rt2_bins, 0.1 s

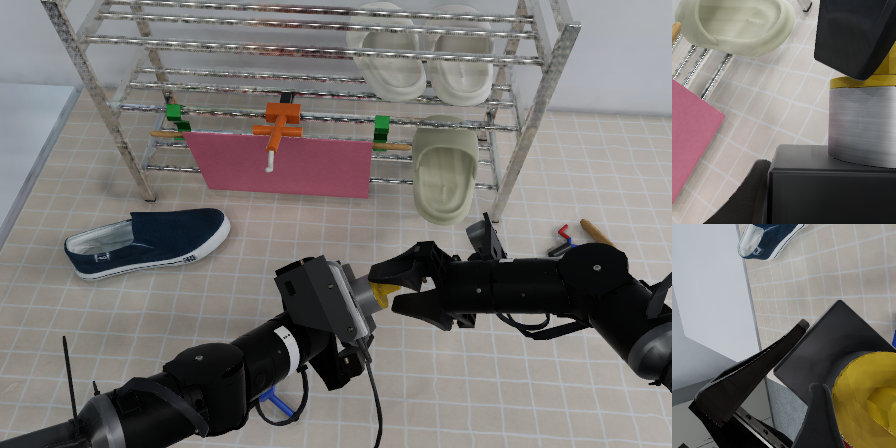R 308 -32 219, 17 85 -50, -12 -49 -86, 59. L 294 22 198, 68 -48 -55, -73 -47 -49, 91. Camera 10 11 764, 58 5 -81, 8 -100 0

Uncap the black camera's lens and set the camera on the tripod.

0 128 128 128 128 128 128 107 128 128 128 128 128 128 128
